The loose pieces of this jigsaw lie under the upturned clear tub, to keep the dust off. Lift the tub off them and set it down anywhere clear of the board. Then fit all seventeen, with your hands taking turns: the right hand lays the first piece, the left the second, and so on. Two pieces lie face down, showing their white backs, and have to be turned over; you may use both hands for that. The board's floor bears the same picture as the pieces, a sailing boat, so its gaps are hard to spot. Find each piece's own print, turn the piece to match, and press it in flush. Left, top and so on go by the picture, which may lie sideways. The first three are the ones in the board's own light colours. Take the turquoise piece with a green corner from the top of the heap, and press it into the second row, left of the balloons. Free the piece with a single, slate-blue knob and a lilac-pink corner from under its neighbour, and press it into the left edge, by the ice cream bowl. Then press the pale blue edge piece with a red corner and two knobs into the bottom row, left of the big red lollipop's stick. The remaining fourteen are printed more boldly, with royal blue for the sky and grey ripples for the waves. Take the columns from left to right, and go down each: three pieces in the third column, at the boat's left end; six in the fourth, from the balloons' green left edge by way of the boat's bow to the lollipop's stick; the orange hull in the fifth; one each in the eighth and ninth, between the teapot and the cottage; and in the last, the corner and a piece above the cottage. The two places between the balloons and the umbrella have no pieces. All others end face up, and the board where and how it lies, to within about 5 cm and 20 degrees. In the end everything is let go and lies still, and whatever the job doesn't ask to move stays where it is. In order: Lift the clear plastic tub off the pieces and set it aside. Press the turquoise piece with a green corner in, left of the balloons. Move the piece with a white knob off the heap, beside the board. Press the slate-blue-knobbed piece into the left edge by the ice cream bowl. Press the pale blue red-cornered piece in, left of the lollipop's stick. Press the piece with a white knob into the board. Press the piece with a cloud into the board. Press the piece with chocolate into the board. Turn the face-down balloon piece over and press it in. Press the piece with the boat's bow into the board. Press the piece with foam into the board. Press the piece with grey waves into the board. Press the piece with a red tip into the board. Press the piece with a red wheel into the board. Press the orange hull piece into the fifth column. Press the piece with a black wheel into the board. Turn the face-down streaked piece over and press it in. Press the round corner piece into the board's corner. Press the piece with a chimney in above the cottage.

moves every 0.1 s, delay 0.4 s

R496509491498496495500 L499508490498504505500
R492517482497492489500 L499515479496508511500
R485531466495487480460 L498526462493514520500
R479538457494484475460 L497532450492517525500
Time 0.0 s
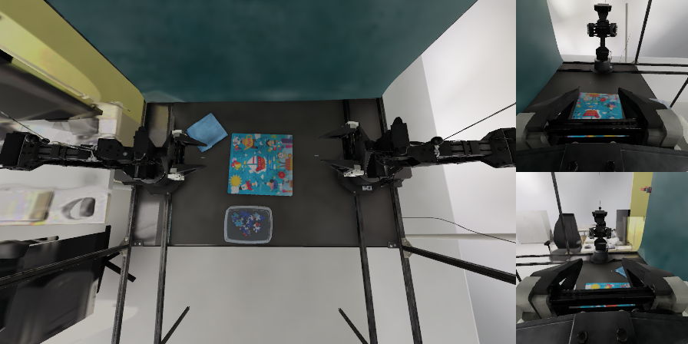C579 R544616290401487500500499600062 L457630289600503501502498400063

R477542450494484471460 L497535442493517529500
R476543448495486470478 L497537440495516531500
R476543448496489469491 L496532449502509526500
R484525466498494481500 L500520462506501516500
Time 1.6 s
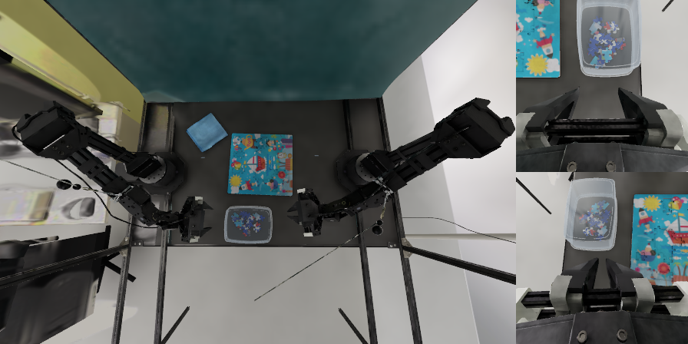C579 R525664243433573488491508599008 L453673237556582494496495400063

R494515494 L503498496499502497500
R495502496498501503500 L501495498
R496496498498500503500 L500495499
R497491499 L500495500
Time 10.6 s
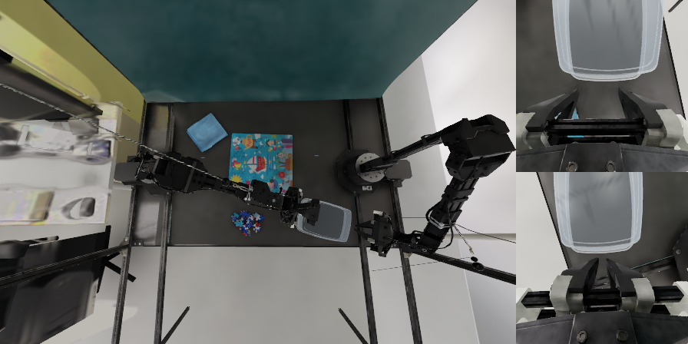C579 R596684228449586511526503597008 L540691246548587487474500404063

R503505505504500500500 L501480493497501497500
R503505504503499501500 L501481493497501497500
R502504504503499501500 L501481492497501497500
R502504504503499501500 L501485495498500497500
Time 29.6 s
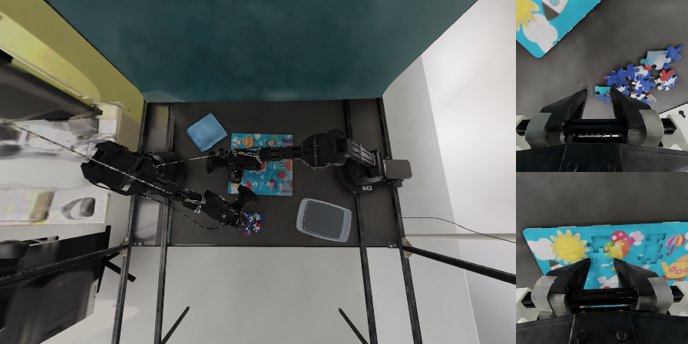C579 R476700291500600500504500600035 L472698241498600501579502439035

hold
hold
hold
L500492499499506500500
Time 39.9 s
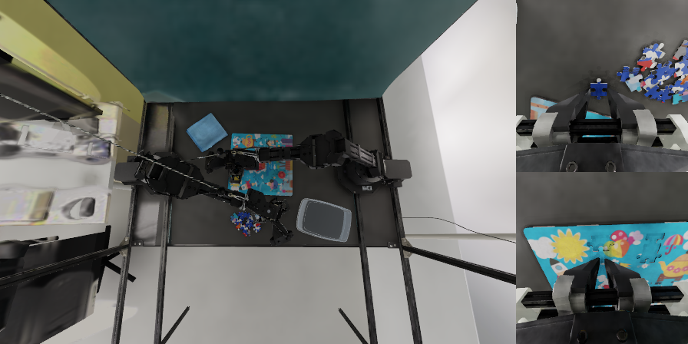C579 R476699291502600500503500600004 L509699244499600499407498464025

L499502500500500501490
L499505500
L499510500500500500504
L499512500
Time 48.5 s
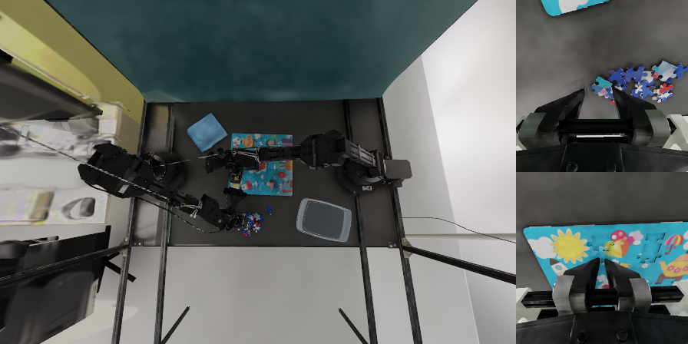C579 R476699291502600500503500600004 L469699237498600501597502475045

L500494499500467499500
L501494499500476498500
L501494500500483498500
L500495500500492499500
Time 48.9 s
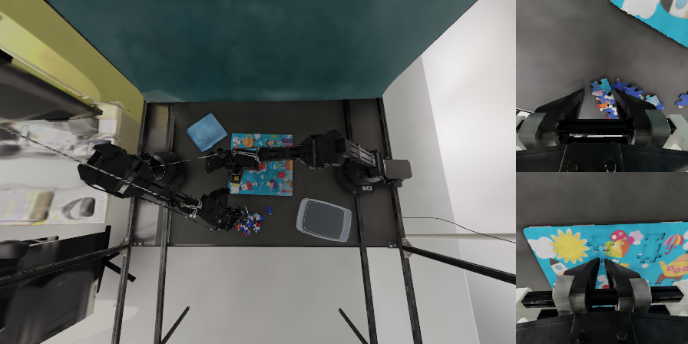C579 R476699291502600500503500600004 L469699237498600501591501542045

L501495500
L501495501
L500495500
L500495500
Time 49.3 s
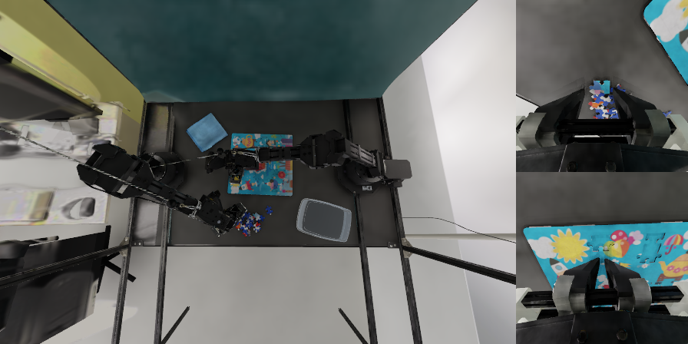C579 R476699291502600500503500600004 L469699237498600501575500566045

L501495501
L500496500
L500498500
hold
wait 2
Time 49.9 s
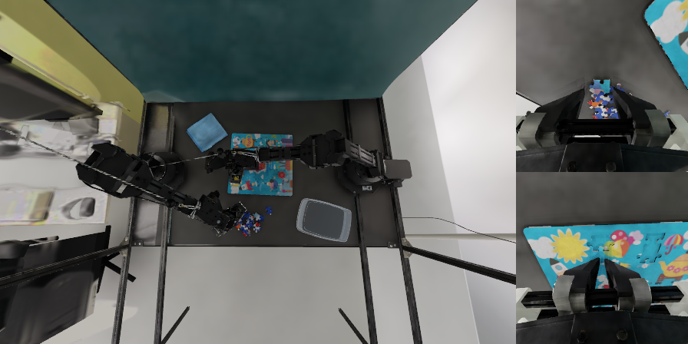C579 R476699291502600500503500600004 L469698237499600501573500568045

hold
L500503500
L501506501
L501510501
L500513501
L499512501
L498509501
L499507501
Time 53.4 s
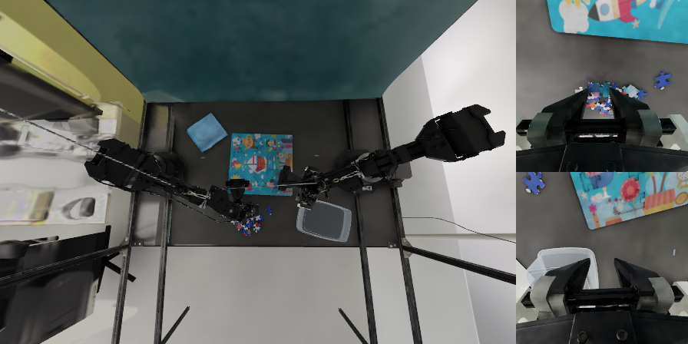C579 R544680266499600499526501597036 L479693244498600500600502504033

R529508469503493497500 L536494519499547497500
R520508476503495497500 L536493520499547497500
R509507486503498498500 L536494521499546497500
R503507494503499498500 L537494521499545497500
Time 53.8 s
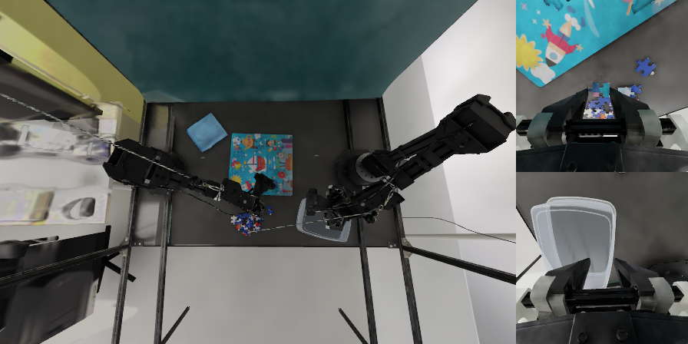C579 R567677247499600498515502599036 L490694252497600500578502438033

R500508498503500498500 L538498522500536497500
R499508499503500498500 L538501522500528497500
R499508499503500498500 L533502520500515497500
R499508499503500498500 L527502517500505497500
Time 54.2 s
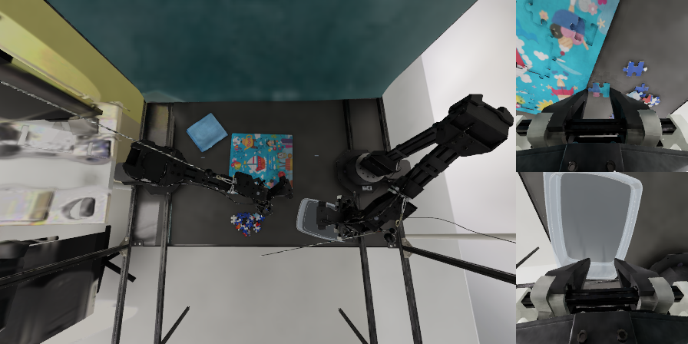C579 R574677240500600499509501600036 L500695258497600499527500404033

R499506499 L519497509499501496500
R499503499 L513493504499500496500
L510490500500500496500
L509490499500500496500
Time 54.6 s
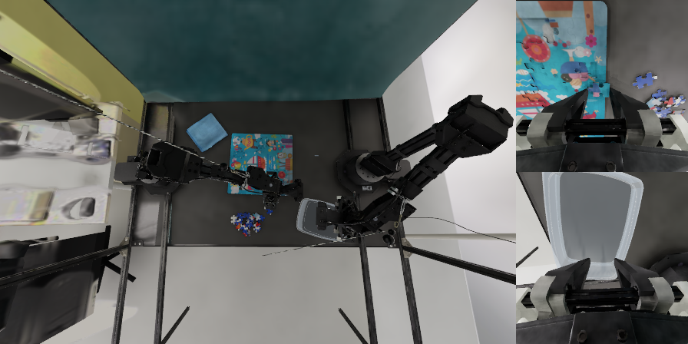C579 R574678239500600500509500600036 L510698265496600499496499400033

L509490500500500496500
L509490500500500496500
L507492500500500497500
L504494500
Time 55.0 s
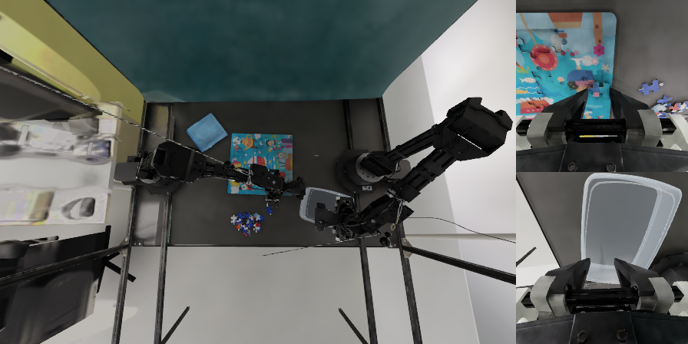C579 R574679239501600501509499600036 L512699267496600499495499400033

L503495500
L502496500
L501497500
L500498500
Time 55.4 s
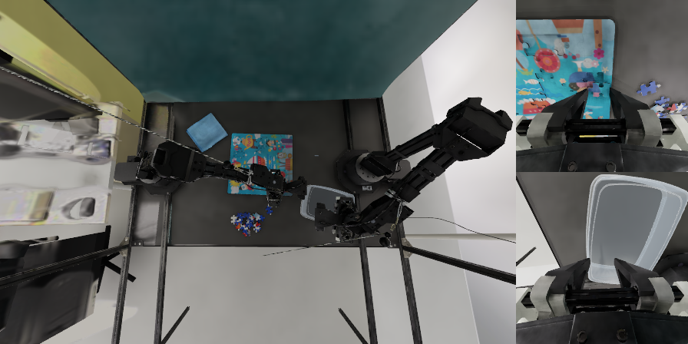C579 R574679239501600501509499600036 L513698267498600499495499400033

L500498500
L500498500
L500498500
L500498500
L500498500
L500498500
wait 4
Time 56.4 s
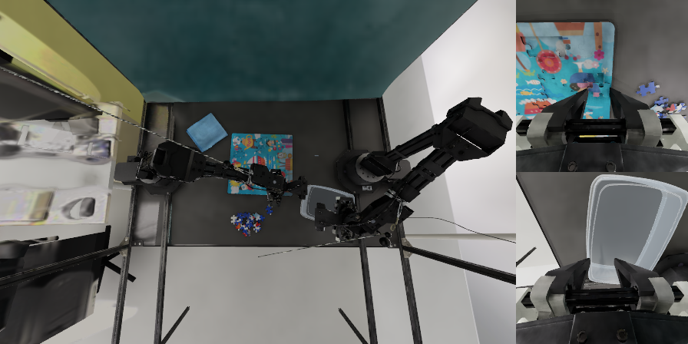C579 R574679239501600501509499600036 L514697267499600499495499400033

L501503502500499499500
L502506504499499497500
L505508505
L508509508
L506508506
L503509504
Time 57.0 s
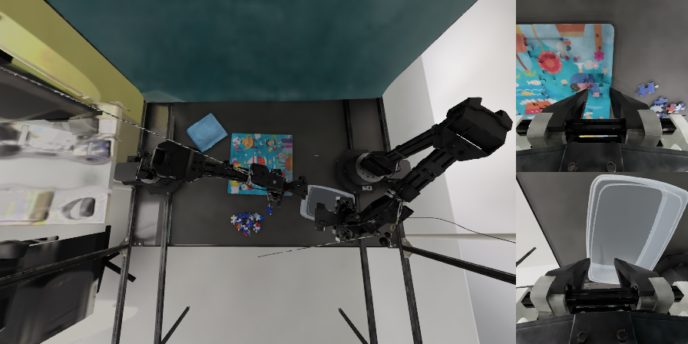C579 R574679239501600501509499600036 L514697267500600499495499400033

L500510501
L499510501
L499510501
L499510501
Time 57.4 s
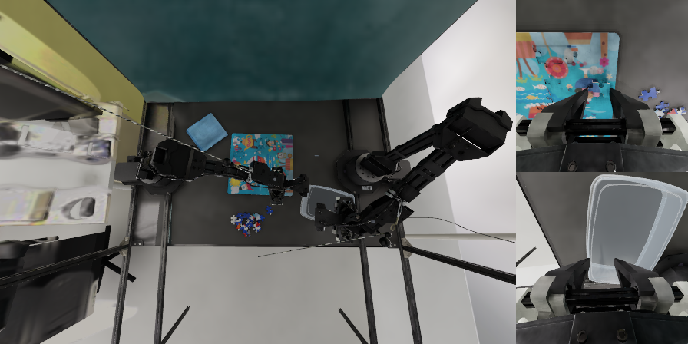C579 R574679239501600501509499600036 L517697269504600498496499400033

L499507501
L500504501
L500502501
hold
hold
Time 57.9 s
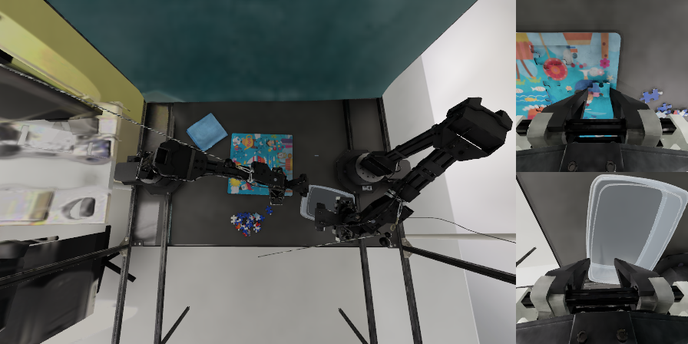C579 R574679239501600501509499600036 L517699269502600499496499400033

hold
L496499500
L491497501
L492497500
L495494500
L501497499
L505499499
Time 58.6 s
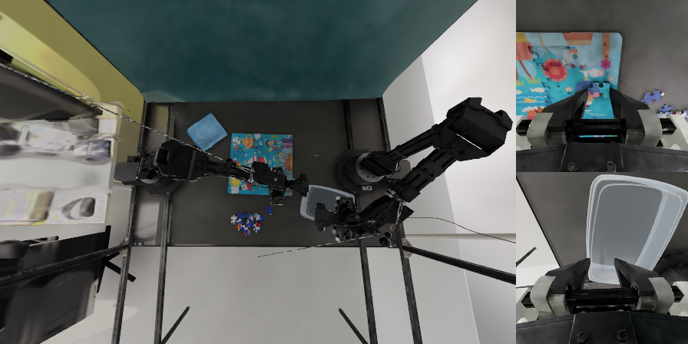C579 R574679239501600501509499600036 L516700269502600499496499400033

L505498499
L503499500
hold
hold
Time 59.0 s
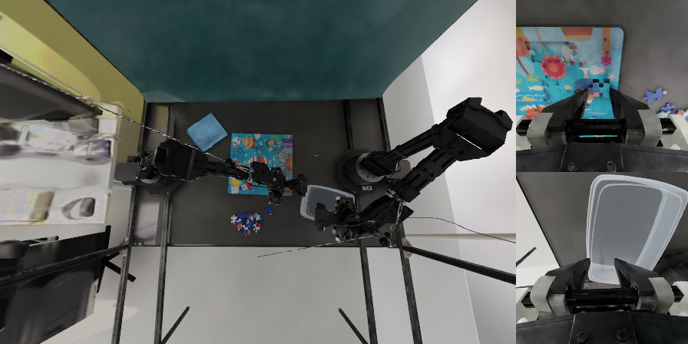C579 R574679239501600501509499600036 L515700269501600499496499400033

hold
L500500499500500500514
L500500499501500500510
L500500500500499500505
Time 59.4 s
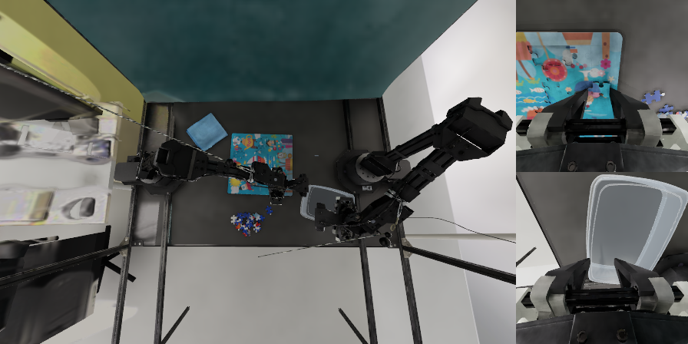C579 R574679239501600501509499600036 L517700269502600499496499400033

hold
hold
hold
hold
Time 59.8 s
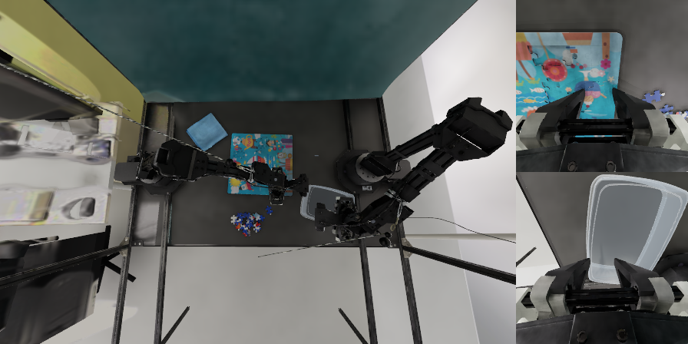C579 R574679239501600501509499600036 L517700269502600499496499400043

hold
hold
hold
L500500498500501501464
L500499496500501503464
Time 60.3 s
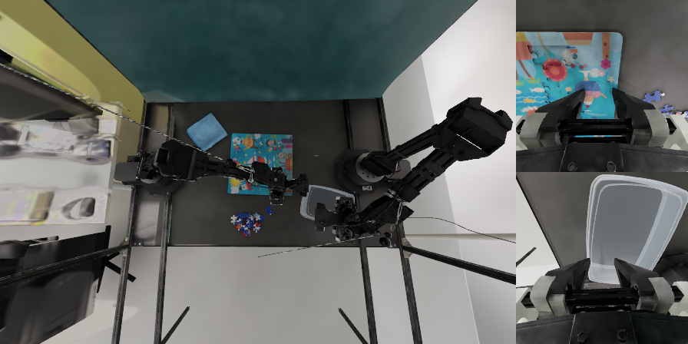C579 R574679239501600501509499600036 L517700269502600499496499400043

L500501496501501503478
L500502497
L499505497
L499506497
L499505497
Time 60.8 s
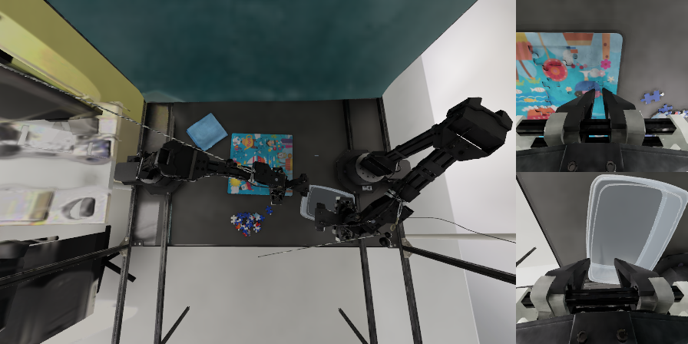C579 R574679239501600501509499600036 L517700269500600499497499400006

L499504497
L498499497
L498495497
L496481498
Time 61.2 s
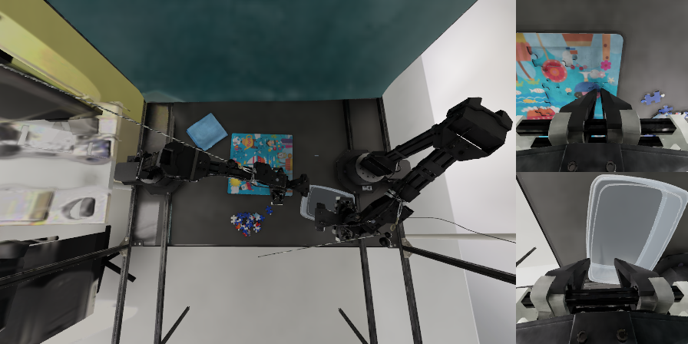C579 R574679239501600501509499600036 L517700269500600499497499400003

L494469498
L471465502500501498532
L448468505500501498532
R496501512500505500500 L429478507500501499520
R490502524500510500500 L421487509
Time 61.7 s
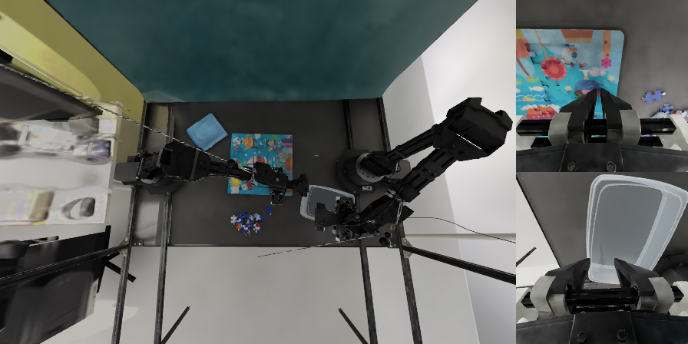C579 R574679239501600501509499600036 L515699269497600499497499400003

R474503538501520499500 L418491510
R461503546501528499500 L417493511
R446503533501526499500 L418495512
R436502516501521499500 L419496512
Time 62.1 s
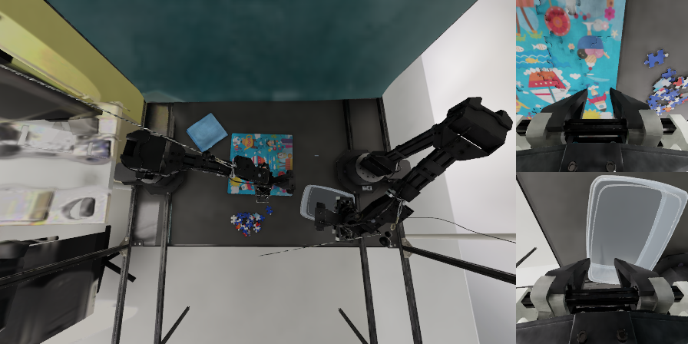C579 R573679240501600501511499599036 L498690272499600499497499400035

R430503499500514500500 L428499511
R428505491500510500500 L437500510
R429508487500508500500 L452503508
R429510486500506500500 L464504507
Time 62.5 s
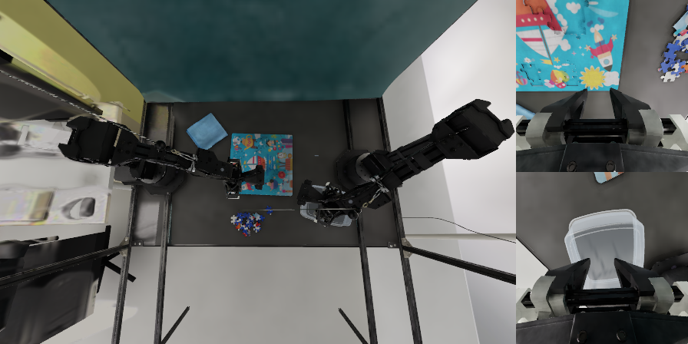C579 R558679252502600501539498592036 L471685275500600499497499400035

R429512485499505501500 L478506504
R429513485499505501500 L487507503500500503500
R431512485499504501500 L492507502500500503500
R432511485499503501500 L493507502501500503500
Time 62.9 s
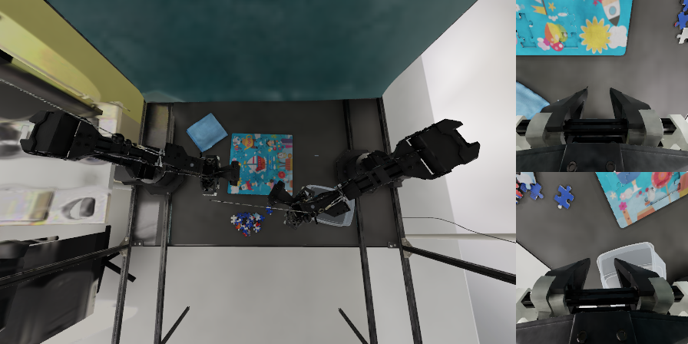C579 R533682248502600501550498587036 L452683278502600499497499400035

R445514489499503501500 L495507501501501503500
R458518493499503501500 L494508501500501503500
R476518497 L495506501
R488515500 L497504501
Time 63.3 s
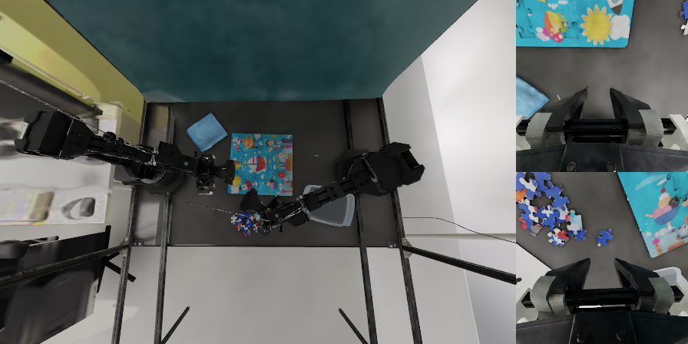C579 R512687242502600500553499585036 L449682279502600499497499400035

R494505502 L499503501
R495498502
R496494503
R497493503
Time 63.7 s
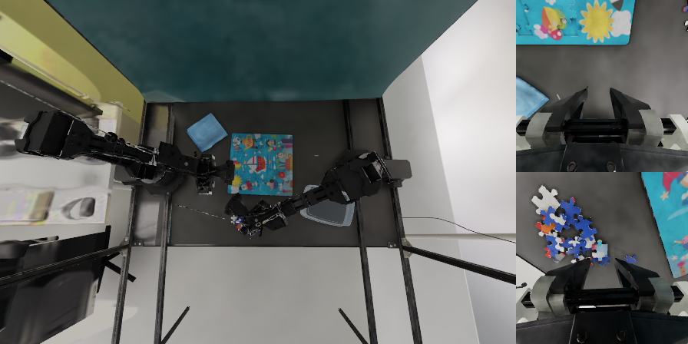C579 R497697238503600501555498583036 L448683279500600499497499400035

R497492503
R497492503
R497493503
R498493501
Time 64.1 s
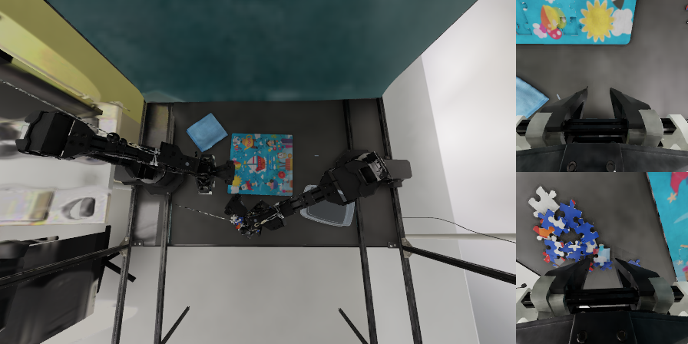C579 R496699238503600500555498583036 L447684279500600499496499400035

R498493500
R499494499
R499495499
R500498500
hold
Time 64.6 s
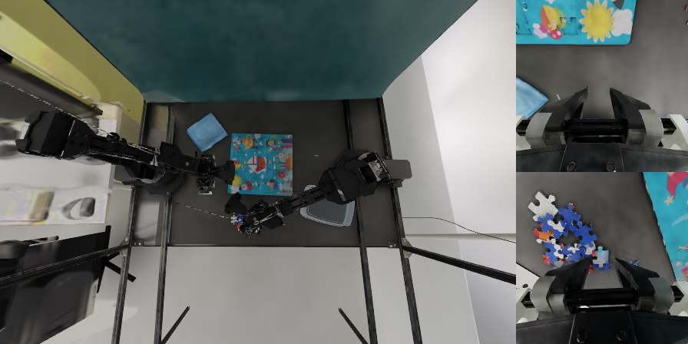C579 R496699238502600500556499583036 L448684279500600499496499400035

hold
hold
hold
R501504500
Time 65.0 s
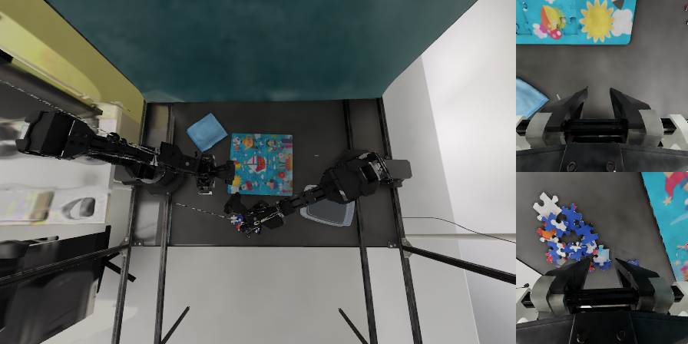C579 R495698238501600500556499583036 L448684279500600499496499400035

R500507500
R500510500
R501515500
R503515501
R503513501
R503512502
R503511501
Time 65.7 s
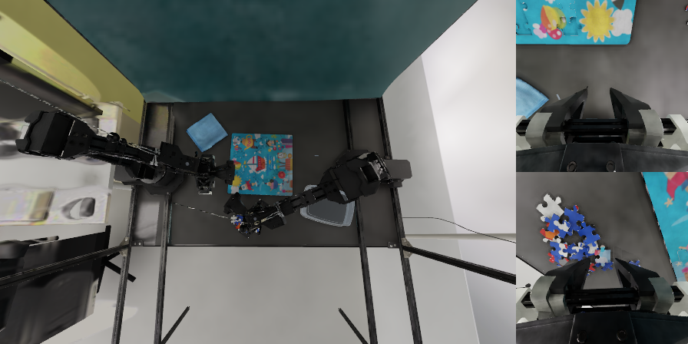C579 R494698238500600499556501583036 L448684279500600499496499400035

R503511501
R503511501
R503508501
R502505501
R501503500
